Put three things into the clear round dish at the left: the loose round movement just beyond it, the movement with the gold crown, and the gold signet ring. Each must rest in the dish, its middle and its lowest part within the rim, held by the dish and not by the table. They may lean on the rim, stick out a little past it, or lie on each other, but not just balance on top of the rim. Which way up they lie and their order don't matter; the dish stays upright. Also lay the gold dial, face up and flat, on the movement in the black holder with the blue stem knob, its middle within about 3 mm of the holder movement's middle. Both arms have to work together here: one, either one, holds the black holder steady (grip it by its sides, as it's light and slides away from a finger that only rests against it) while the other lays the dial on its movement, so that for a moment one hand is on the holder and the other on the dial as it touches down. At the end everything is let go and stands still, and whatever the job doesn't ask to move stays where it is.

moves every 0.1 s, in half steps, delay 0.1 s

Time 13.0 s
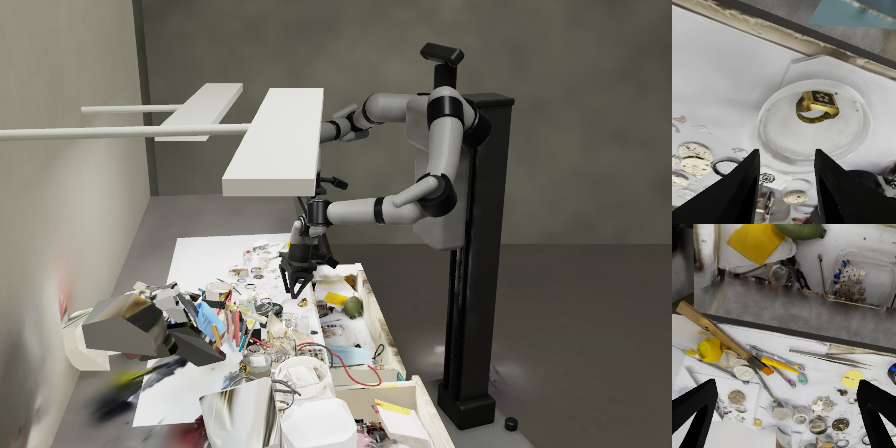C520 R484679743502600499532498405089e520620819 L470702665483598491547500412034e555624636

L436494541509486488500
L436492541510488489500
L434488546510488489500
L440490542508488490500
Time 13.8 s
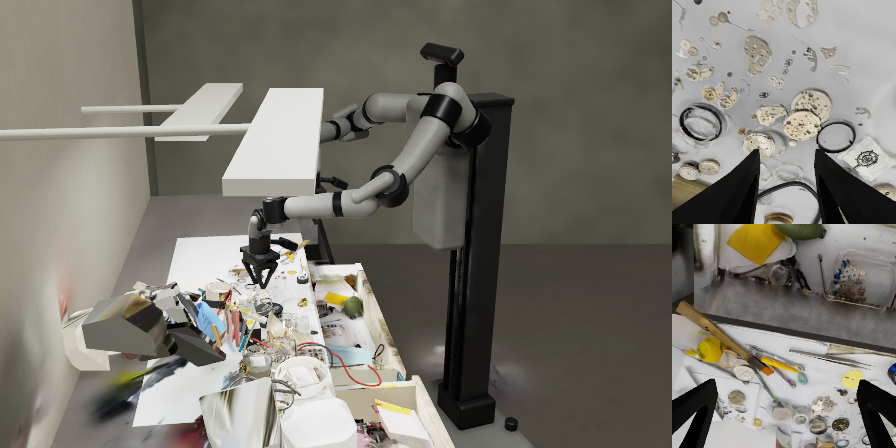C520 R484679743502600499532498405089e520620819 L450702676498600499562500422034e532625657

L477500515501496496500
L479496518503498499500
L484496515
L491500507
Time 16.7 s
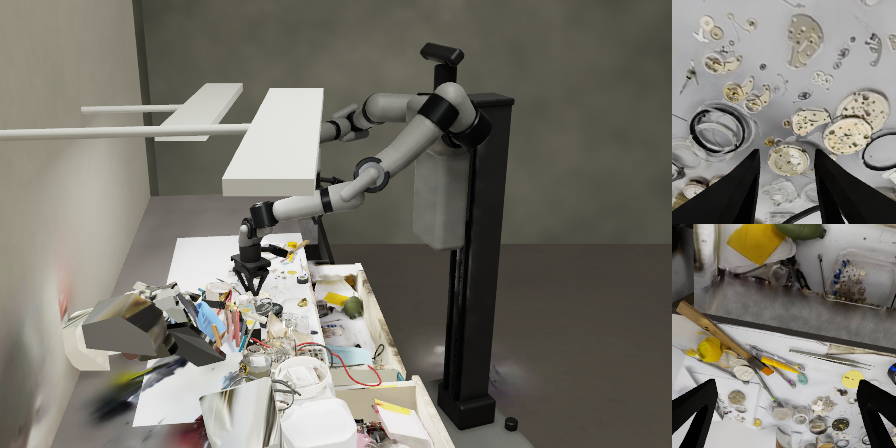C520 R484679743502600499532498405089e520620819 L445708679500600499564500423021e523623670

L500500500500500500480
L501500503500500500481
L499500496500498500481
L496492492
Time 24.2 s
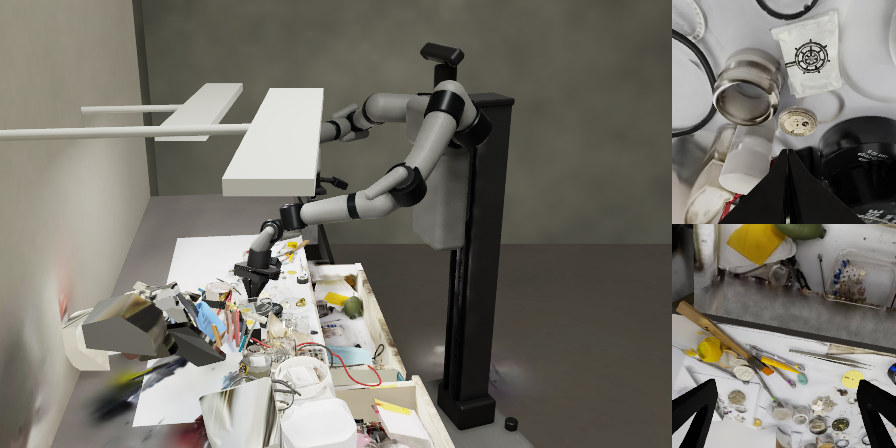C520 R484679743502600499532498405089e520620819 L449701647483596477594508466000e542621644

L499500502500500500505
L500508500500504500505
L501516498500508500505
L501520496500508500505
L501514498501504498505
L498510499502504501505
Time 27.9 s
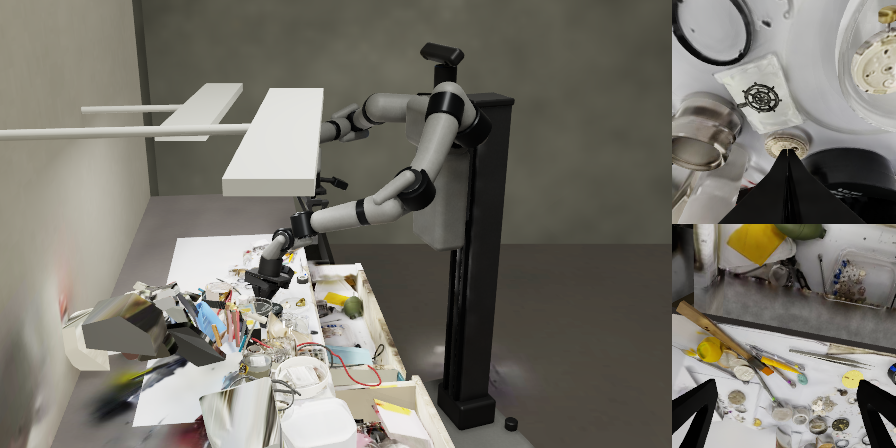C520 R484679743502600499532498405089e520620819 L454707648479595478590510457000e546622641

L508508503501500496505
L508506501501500498505
L508506501501500498505
L506506502501500498505
L506506502501500498505
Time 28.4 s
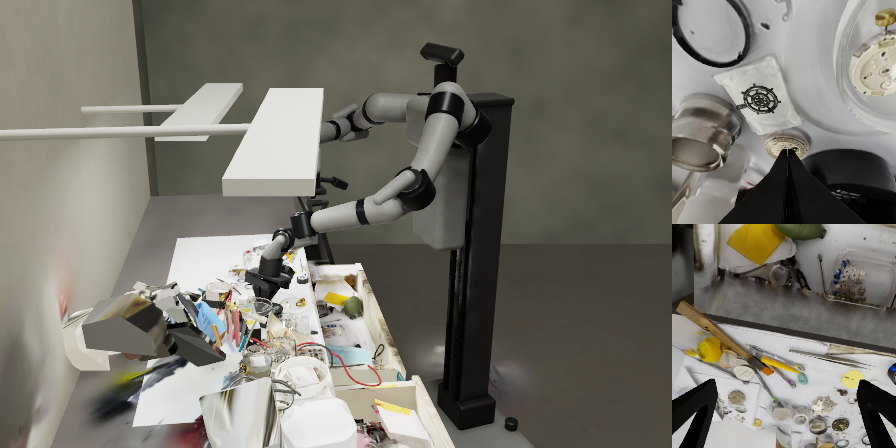C520 R484679743502600499532498405089e520620819 L454707648480596479590509457000e547622640

L506506502501500498505
L504506501501500498505
L504506501501500498505
L504506501501500498505
L504506499501500498505
L504506499501500498505
L504506499501500498505
L504506499501500498505
L504498499501500498505
L504492501501500498505
L504474501500498500505
L500458500500498500505
L489456496501486503536
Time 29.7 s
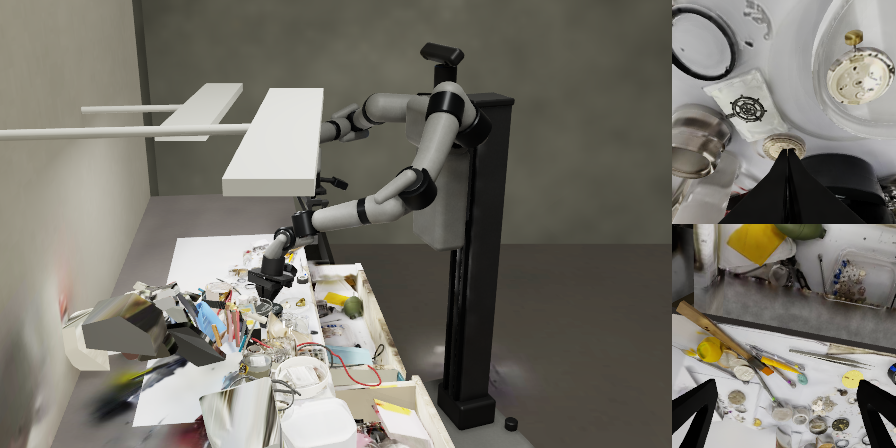C520 R484679743502600499532498405089e520620819 L458707650485597480590506458000e547622640

L476458491501476504536
L475466497503470503523
L476470502506466502505
L477474500508464503500
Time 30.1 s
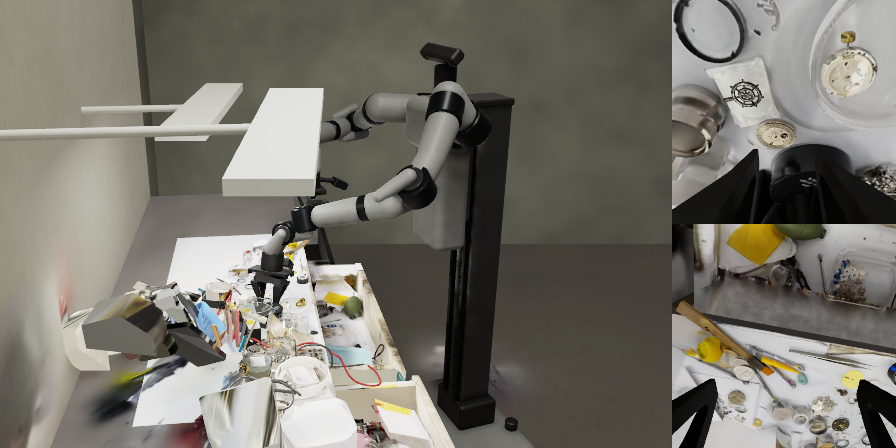C520 R484679743502600499532498405089e520620819 L458703649491597479597504476035e546622640

L481480499506462500500
L484486498507462498500
L480484501506464500500
L481482499506464500500
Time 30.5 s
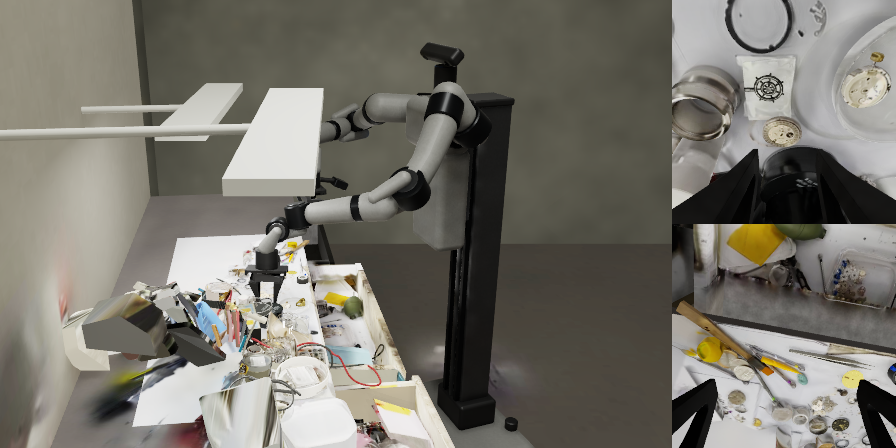C520 R484679743502600499532498405089e520620819 L458703649500599483600500501035e543624643

L483484500506464500500
L482488498503478503500
L482492498501492504500
L484494496500496506500
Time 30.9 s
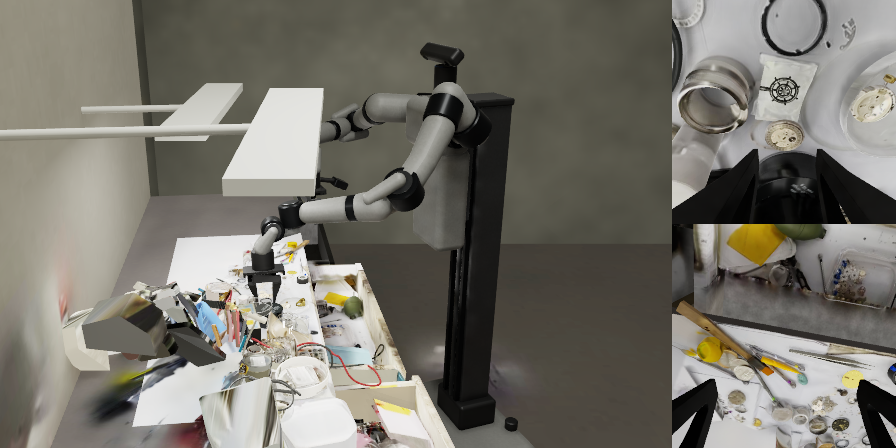C520 R484679743502600499532498405089e520620819 L458704650505599487599497516035e541625646

L483492494497498508500
L481492493498498506500
L479488492497498508500
L479484492497498508500
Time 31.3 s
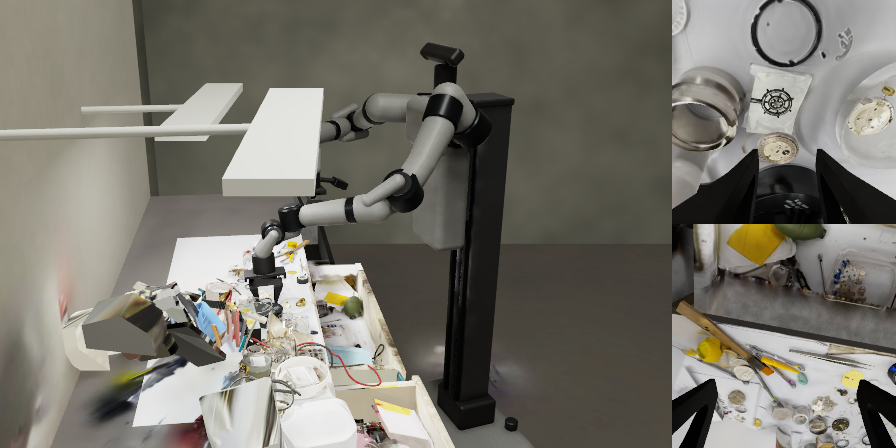C520 R484679743502600499532498405089e520620819 L459706651507599487598495517035e540626647

L477480492497498508500e494484500
L477480492497498508500e492484499
L477478492497500508500
L477476492497500509500
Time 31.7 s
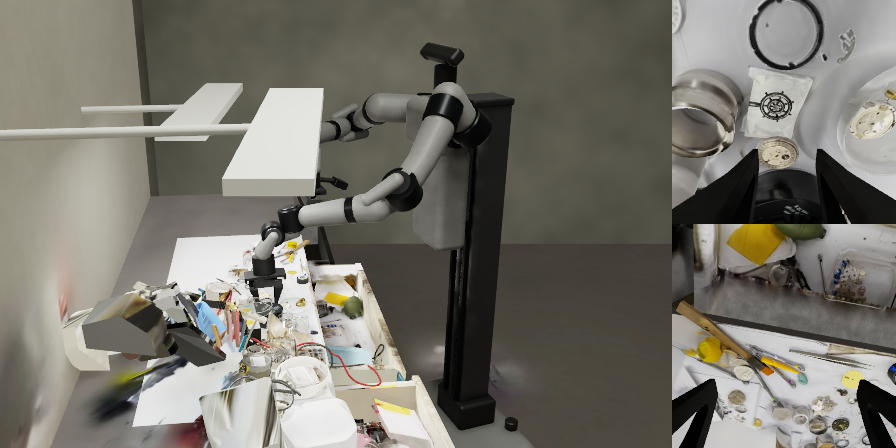C520 R484679743502600499532498405089e520620819 L458706650506599487599496517035e540625647

L483482494497498508500
L489488496
L495494496
L499498497
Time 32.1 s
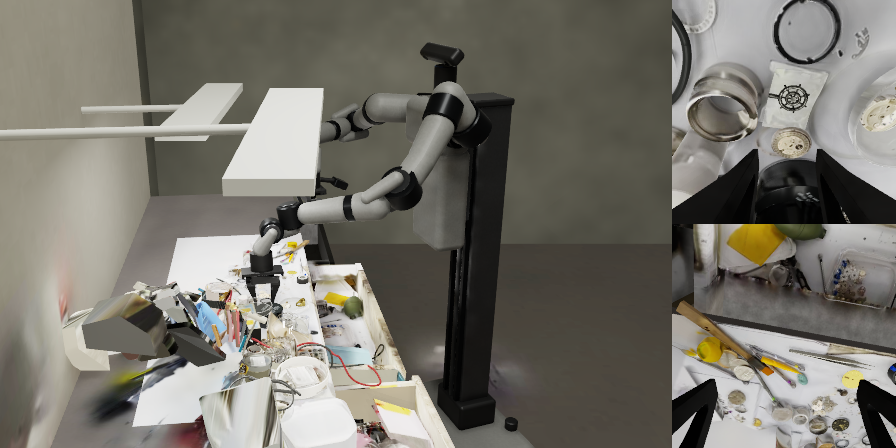C520 R484679743502600499532498405089e520620819 L456705650504599487599499517035e540625647

hold
hold
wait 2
L502508501506500500500
L504514501513500500500
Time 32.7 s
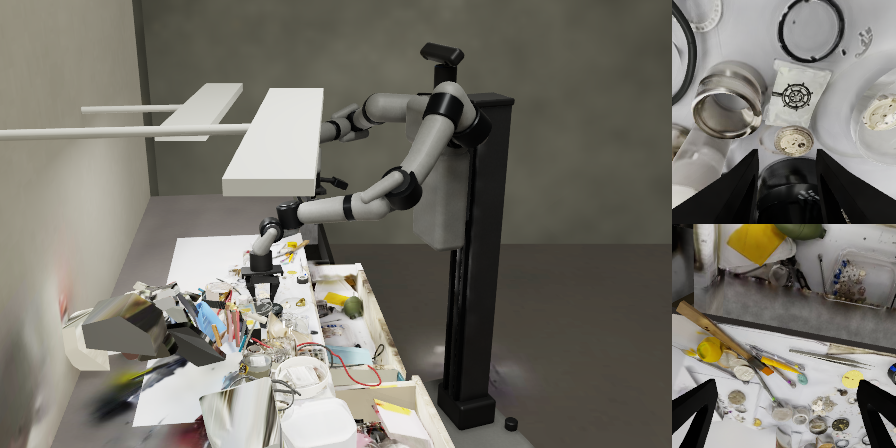C520 R484679743502600499532498405089e520620819 L455704650502599487598500517035e540625647

L508518501515502501500
L512520502509502499500
L511518504507500498500
L506512507509500499500
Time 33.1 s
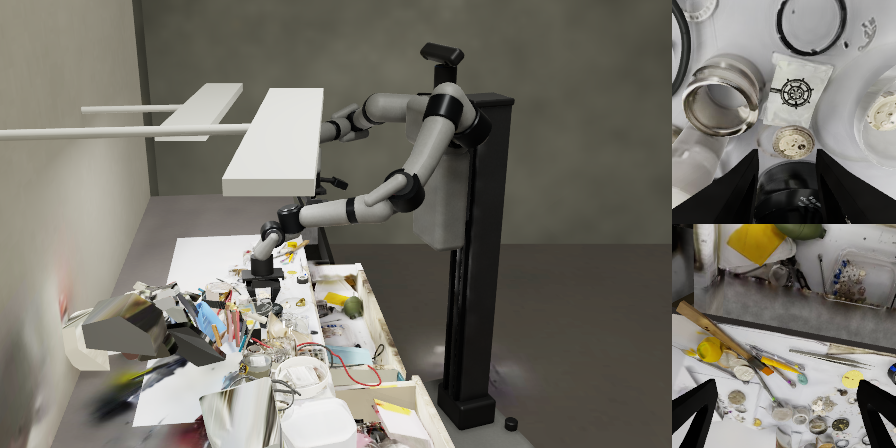C520 R484679743502600499532498405089e520620819 L456706649502600493598500518035e541626646

L504512506511502500500
L506516507511502500500
L509518503508500501500
L510516502
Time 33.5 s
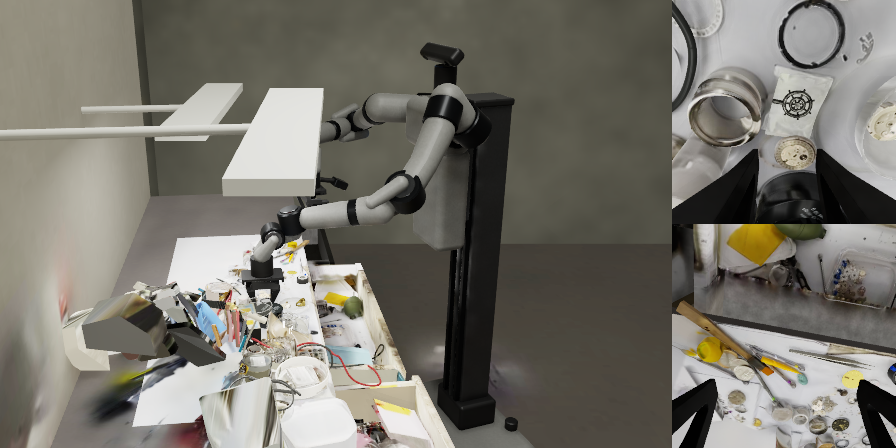C520 R484679743502600499532498405089e520620819 L456707650500600498598500517035e542627645

L508510503
L502504507
L502504507
L503504503
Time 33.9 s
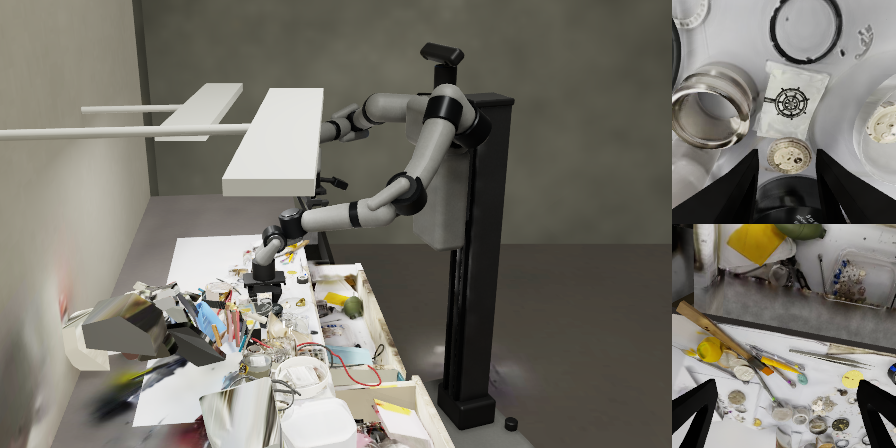C520 R484679743502600499532498405089e520620819 L457708650500600499598500517036e543627645

L503504503
L503504503
L503502503
L501502503
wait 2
L503502499501500498465
L503502499501500498465
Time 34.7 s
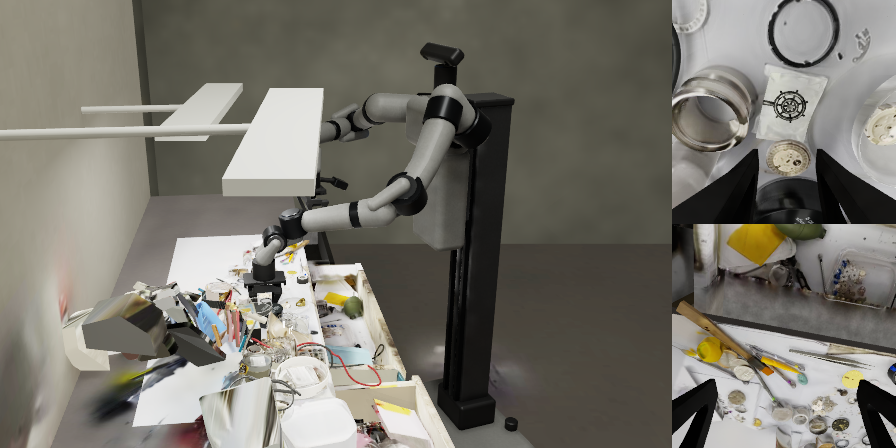C520 R484679743502600499532498405089e520620819 L457708650500600500599500517022e543627645

L503502499501500498479
L501502498500500500479
L501502498500500500479
L501494498
L503488499
L502466501
L502446501499504502490
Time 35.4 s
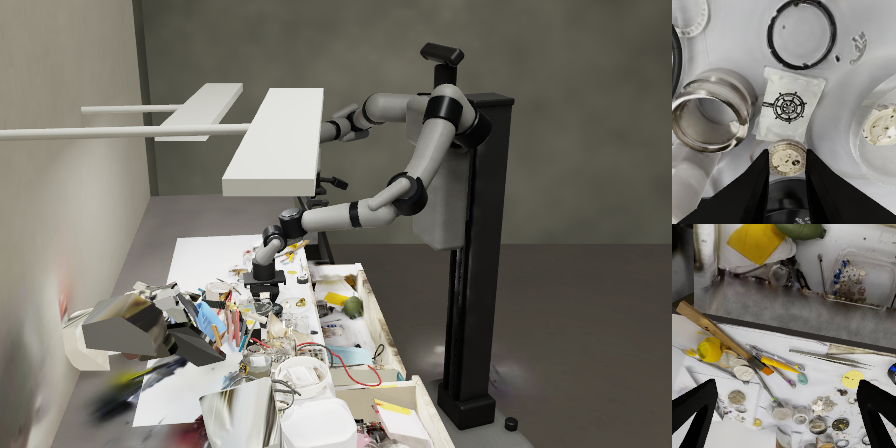C520 R484679743502600499532498405089e520620819 L458707651501600501599499516022e544626644

L513452500497518501490
L522466497497528503490
L539486504498536499490
L545496506498538499490
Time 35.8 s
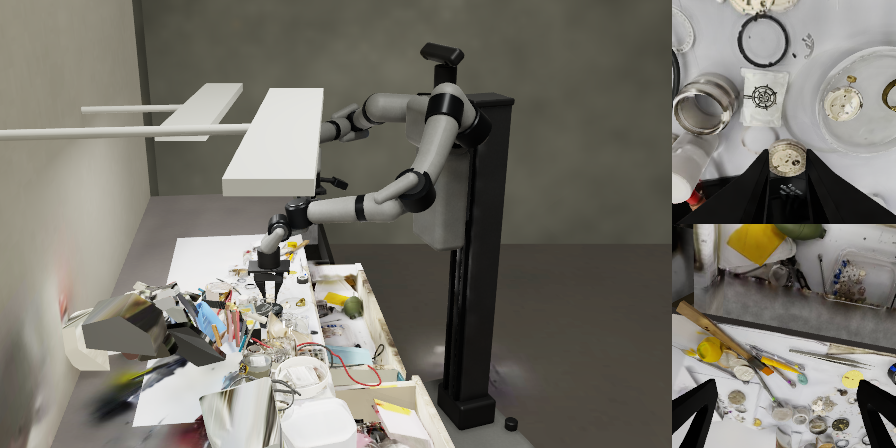C520 R484679743502600499532498405089e520620819 L463701653501600501600499499022e549623638

L544494508499538502490
L538492507499532502490
L523492502499522502490
L516494502499518504490
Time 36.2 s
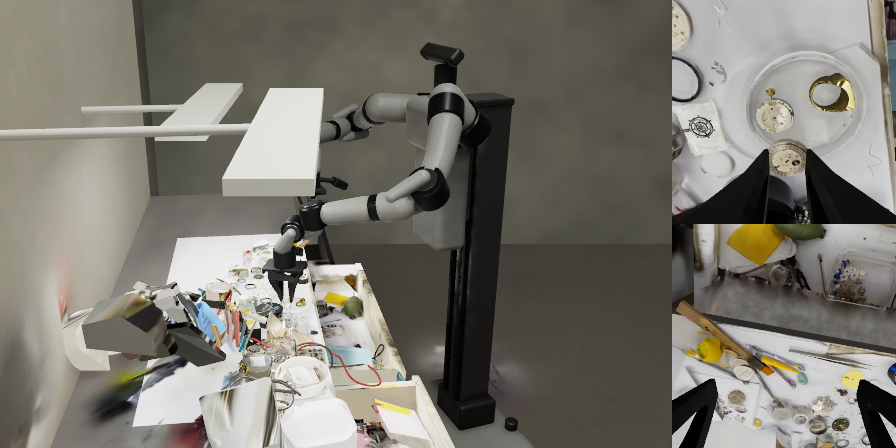C520 R484679743502600499532498405089e520620819 L472702654503600500597497477022e554620634

L513494505499520504490
L515498505499520502490
L506494500499512504490
L499496497496506505490
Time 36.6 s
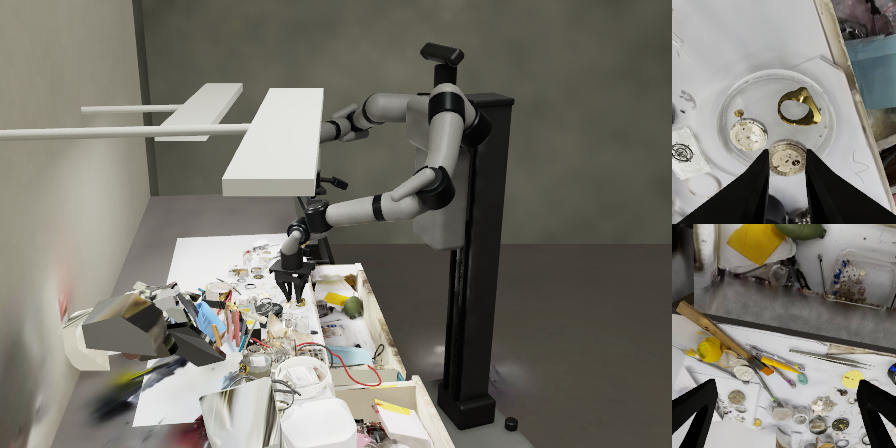C520 R484679743502600499532498405089e520620819 L475703656502600502594498467022e556619633

L496500499
L494502500
L492502499
L494506498
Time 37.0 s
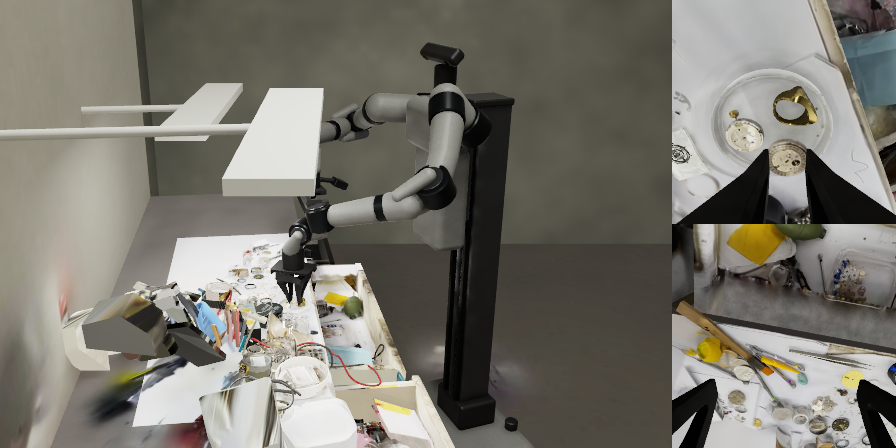C520 R484679743502600499532498405089e520620819 L475704655502600500594499466022e557619632

L496508499
L496504499
L496498499
L494496500
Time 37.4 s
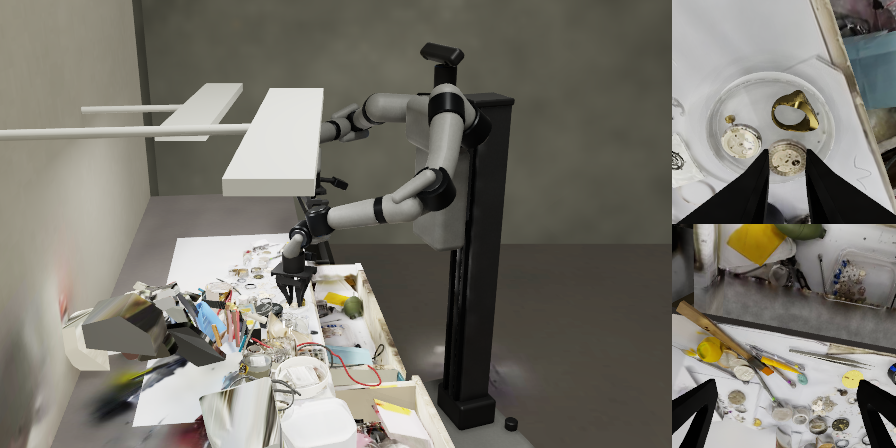C520 R484679743502600499532498405089e520620819 L475705655502600500594499466022e557620633

L494496500
L494494500
L494496498
L496496499
L498496499
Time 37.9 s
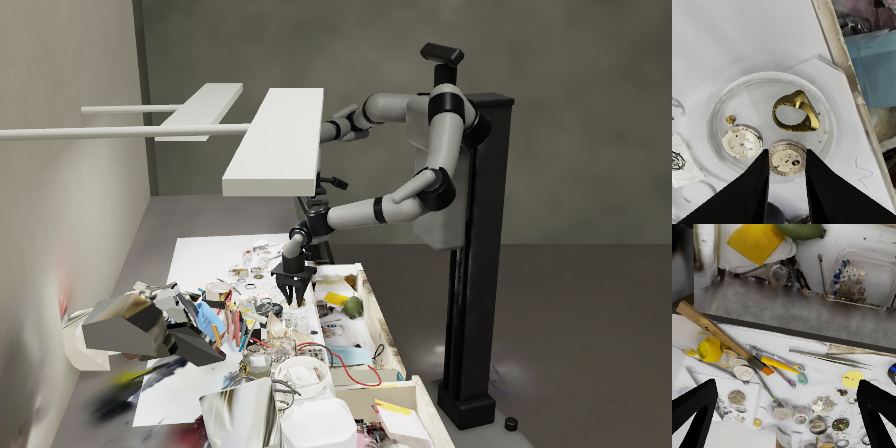C520 R484679743502600499532498405089e520620819 L475705655501600500594499466022e557620633

hold
L497498501
L497496501
hold
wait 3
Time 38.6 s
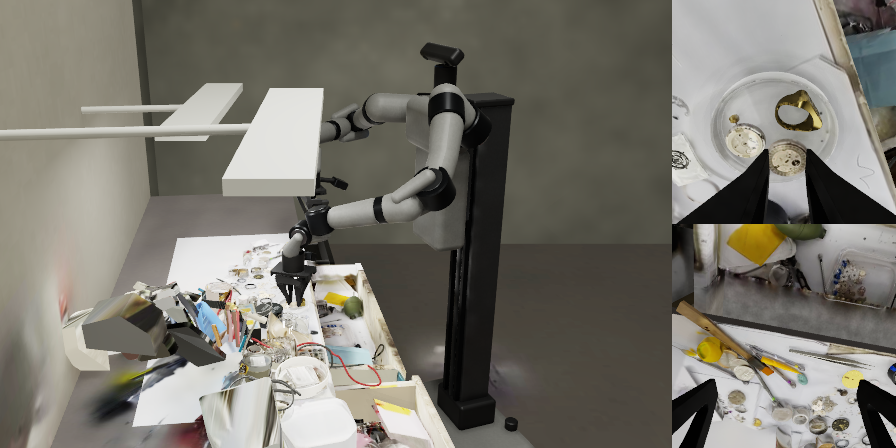C520 R484679743502600499532498405089e520620819 L475705655501600500594499465022e557620633

hold
L498504499
L498508499
Re493470502 L499510496
Re490462503 L499512496
R495496502 L500510494501498498514
R496498501 L501508496501498498511
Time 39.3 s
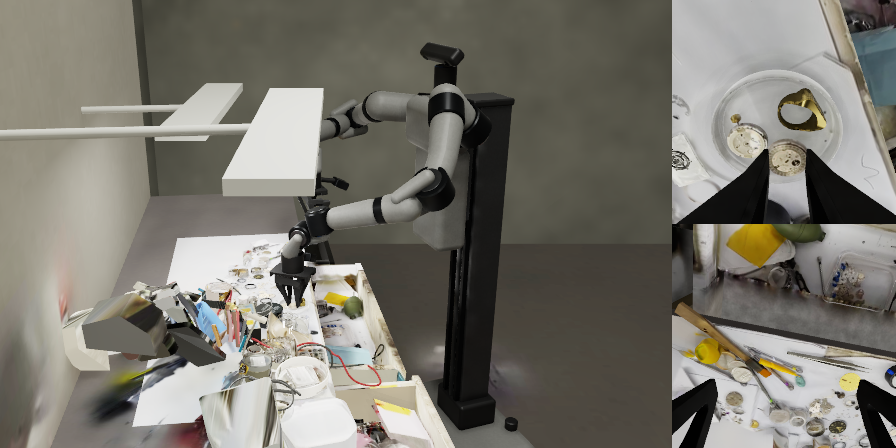C520 R484678743501600499534498406089e519617820 L474706655501600499594499465022e556620633

L501504498501498498510
L501504498
L501504496
L503504497
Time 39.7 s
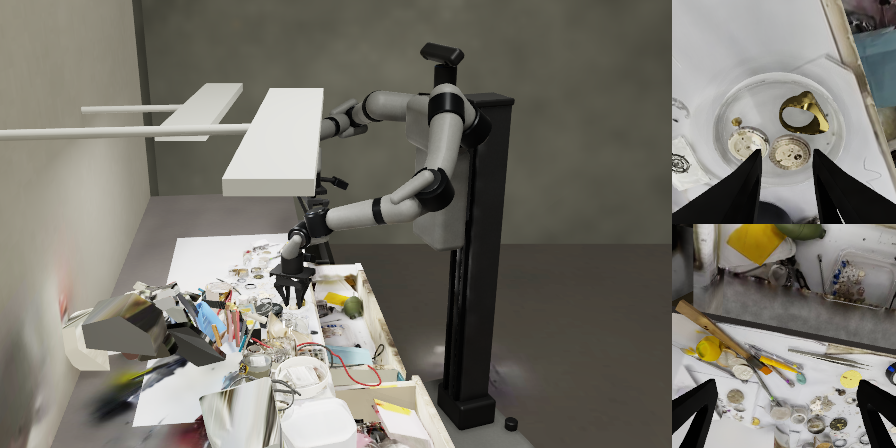C520 R484678743501600498533498406089e519617819 L474706655501600500594499465031e556621633

R498504495500500500460 L503496499
R495508490500500500460 L503488499
R495510485500500500468 L500476500501504504500
R493510485502500501488e485490488 L501470504500508506500
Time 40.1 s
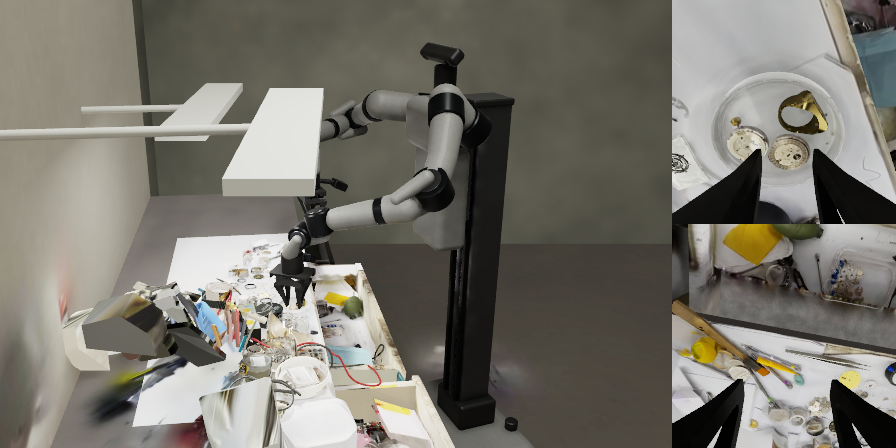C520 R483680742502600498532497405043e518617818 L475705655500600500593500464031e557620633

R493508485e483480489 L499468502497508508500
R483502481 L500478511495516513516
R484504479499502504500 L502488518494526521516
R496514477e487504484 L504496523494530523509
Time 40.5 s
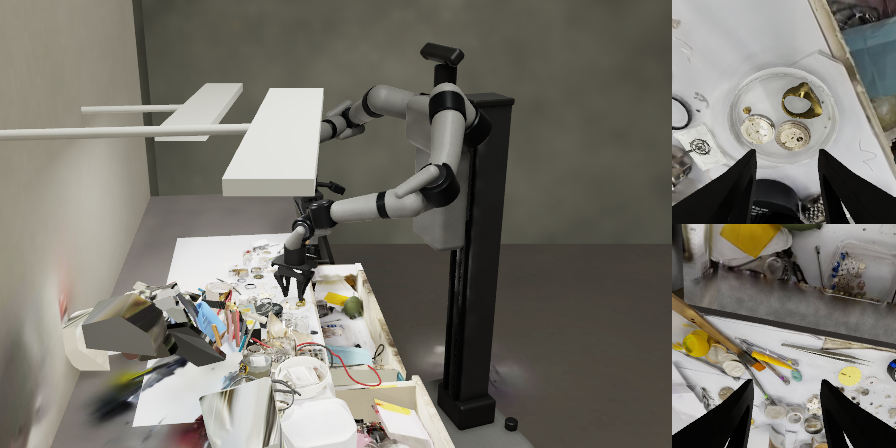C520 R481681738501600498532498405042e515617816 L474700658490600498588508454046e560617631

R494516481e485498484 L504498523492528523500
R485508477 L504500525492528523500
R484506473499502504500 L504500529494528521500
R494514475 L505500527494528521500
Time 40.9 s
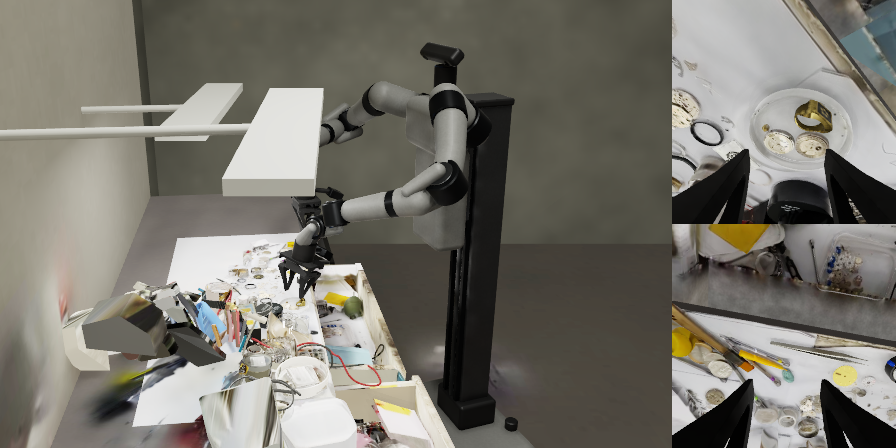C520 R480685734501600498531498405042e513619812 L474700662473596497575519437046e563615629

R495516479e483498481 L507500528494530521500
R492516480e482490480 L509502529494530521500
R485506477499502502500 L507502528494528523500e521508495
R484504473 L506502530494528521500e520512497
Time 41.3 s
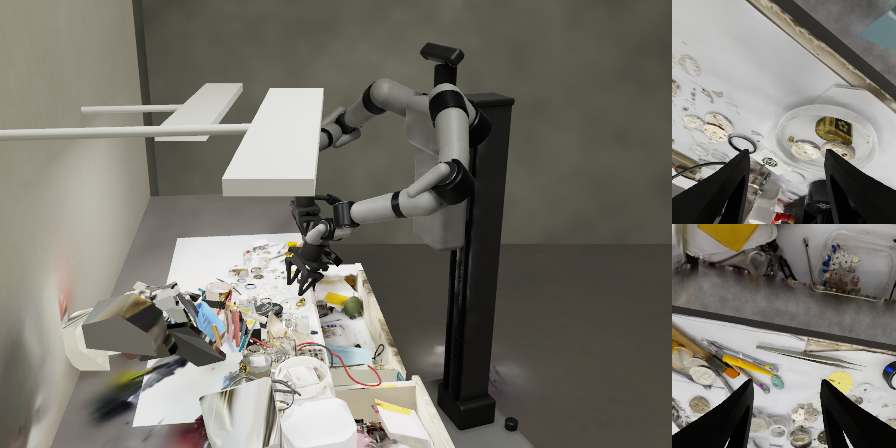C520 R478688731501600500530499404042e510620809 L474699667457590499557526422046e566615628

R494514475 L509502533494528521500
R495516479e486502480 L508500531494528521500
R494516481e486496480 L508500531496528522500
R489510477499502502500 L505500527494528523500
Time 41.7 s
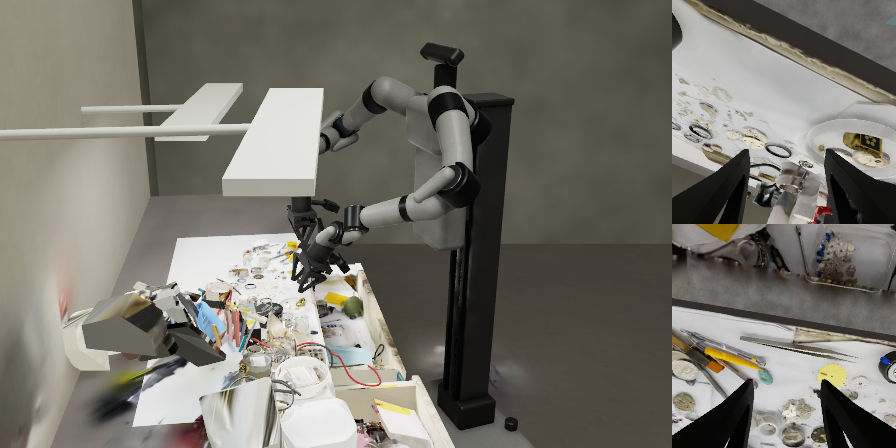C520 R477692727502600500530500405042e508623805 L475699673444583506535530411046e569617628

R486508474 L506500530494528523500
R494512475 L505498534496528522500
R496514477e487500478 L504496531496528524500
R496514477e485496477 L503498527496526524500
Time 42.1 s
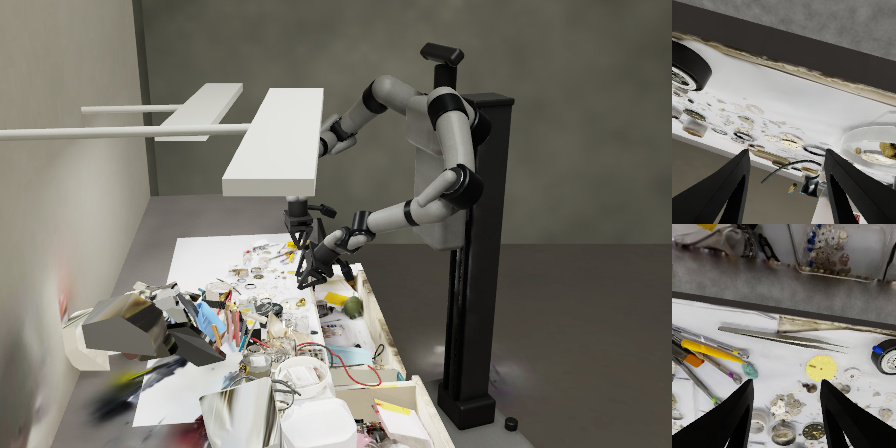C520 R475694723501600500528500404042e506624801 L476699680433573515511530405046e571618628

R488510474499502502500 L506502525494526523500
R486508474 L506504525494526523500
R494514475 L504500529496526522500
R496514477 L504500529496526522500
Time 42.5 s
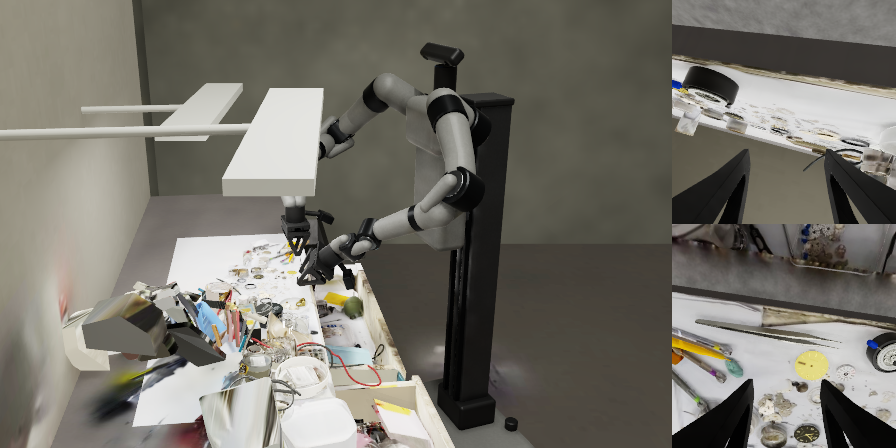C520 R472696719500600500526500404042e504625797 L477699685426562526488525404046e571620628

R497512478e489498477 L504498529494526521500
R499508485500500500500e489488483 L503500520497518514500
R494504487 L503500520498516512500
R489504483 L501498522496518516500
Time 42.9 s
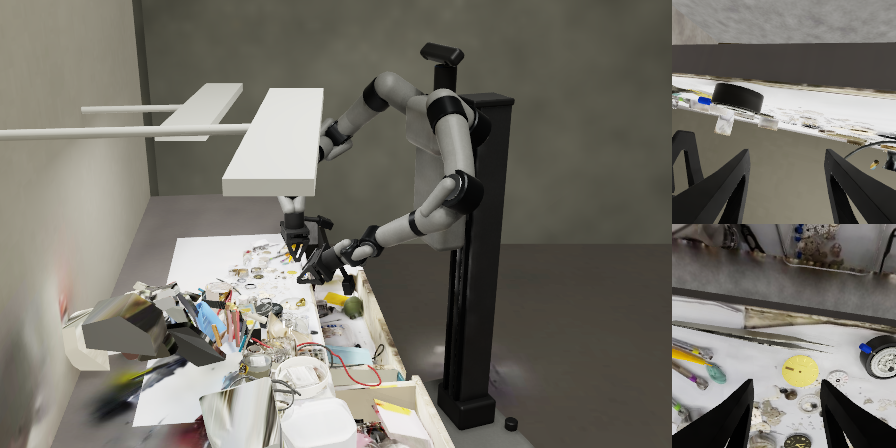C520 R472699716500600500526500404042e503626793 L477699688424555535471519406046e571621629

R496510482 L504500523498518516500
R499510485500500500500 L505500521499516515500e476490506
R500508489 L506500519498516512500e471482509
R500508494 L495490515495516513500
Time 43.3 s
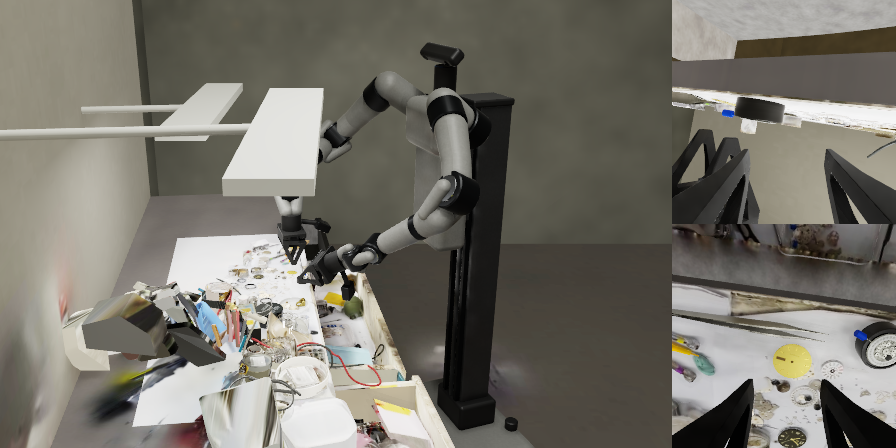C520 R470700714499600500526500403042e502626791 L481702693425550543459515410046e569622630

R502508494e496492494 L483480511498512516500
R504506495e495490496 L496492511498508510500
R501504496 L501498509499508508500e476484508
R496502494 L500498511498512510500e469482510
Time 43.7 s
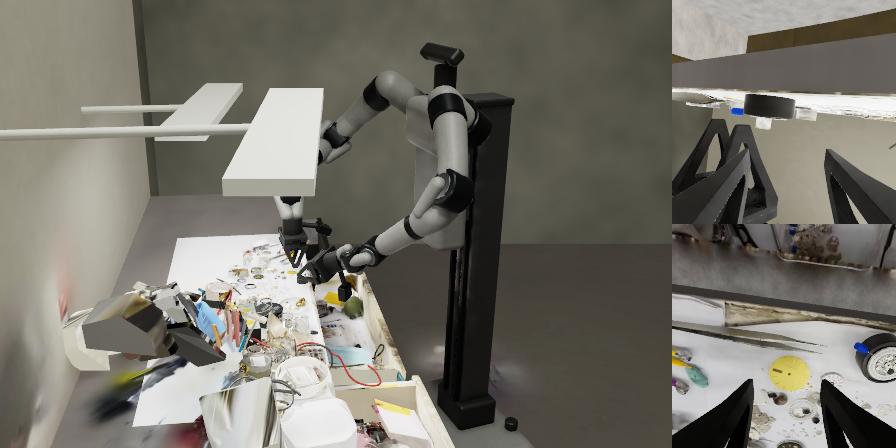C520 R471702713500600501526501404042e502626790 L479700695424545547452510413046e566621631

R498504495 L495494509498512512500
R499506496 L488484510499512515500
R501504496 L498492512498512510500e475490510
R501504498 L499500508499510508500e472488513
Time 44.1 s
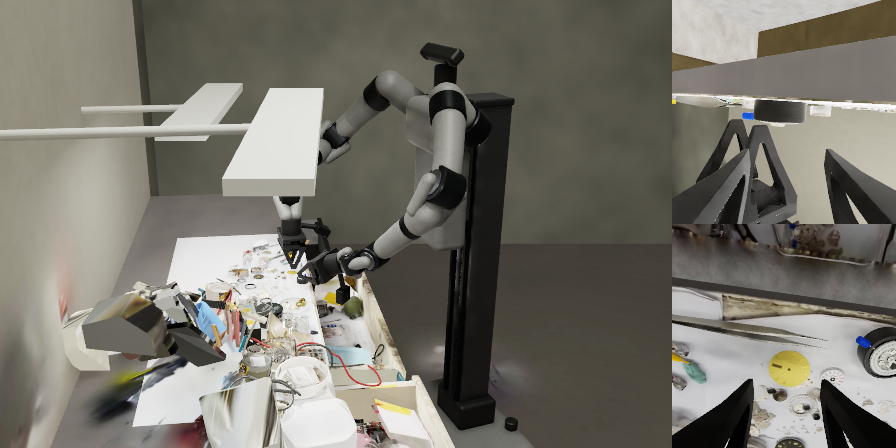C520 R470703713500600501526501403042e502626789 L479700696425541553444505417046e562619633

R501506496 L496500505499508508500
R503508497 L490498503499506508500
R503506497 L498502506499508508500
R503506497 L500504506499508508500e472494518
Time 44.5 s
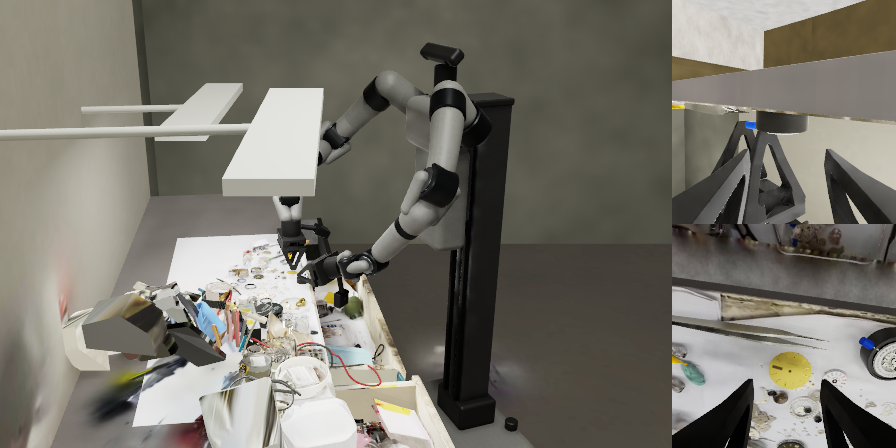C520 R470704713499600501526501403042e502627789 L479701697426539556440501420047e558619635

R503506497 L500504506500508506500e468490518
R503504497 L496498505
R503502497 L485486501
R503502497 L494492500
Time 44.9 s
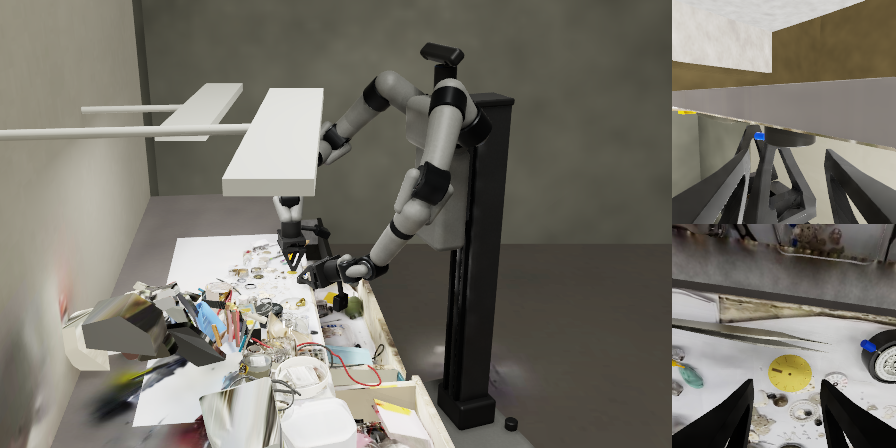C520 R470704713499600501526501403042e502627789 L479703698428537558437499423046e555618637

R501500496 L496494499
R503500497 L496496499
L496496499
L496496499
L498496499
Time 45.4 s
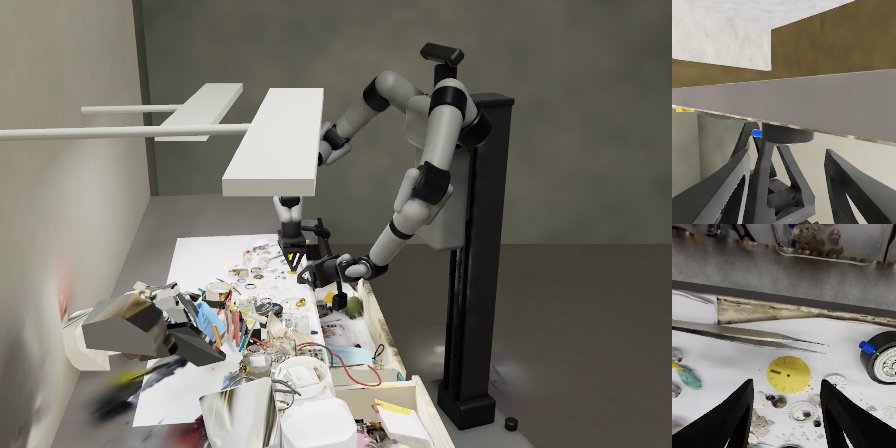C520 R470704713500600501526501403042e502627789 L479702698428537558437499422046e555618637

hold
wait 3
R500504500 L500504500
R500506500 L500508500
R499508497 L499510502
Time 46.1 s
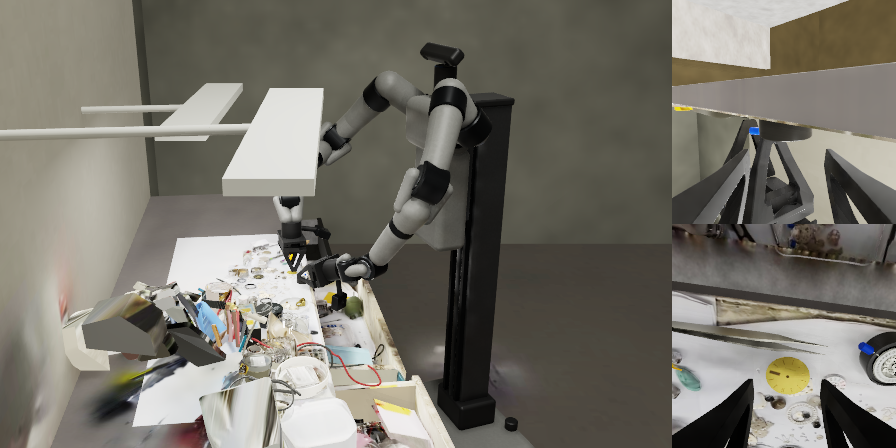C520 R471705713500600500526500403042e502627789 L479702697427536558437499422046e554618637

R498508499 L501512503e477496515
R498508499 L503514503e473494520
R497506501 L499508502
R497506501 L489498500
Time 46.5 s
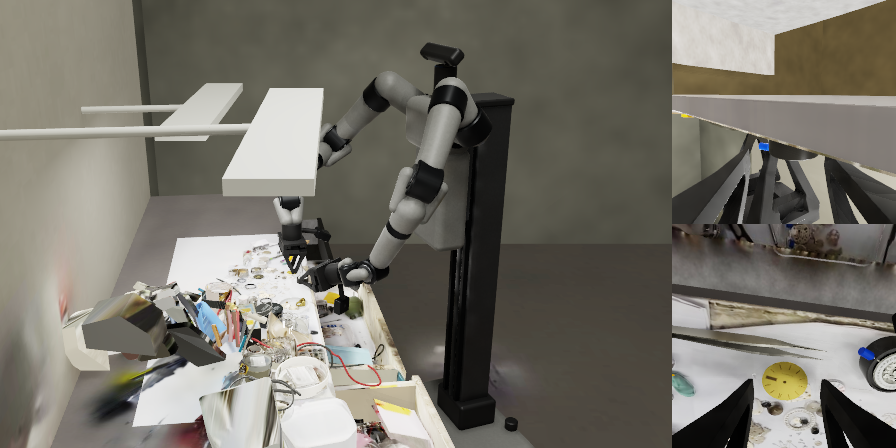C520 R471706712500600500526500403042e502628788 L480705698428537559436500423046e551618640

R497508501 L496506499
R497508501 L499512497e479498518
R498508499 L500512500e475496523
R497506501 L499510504
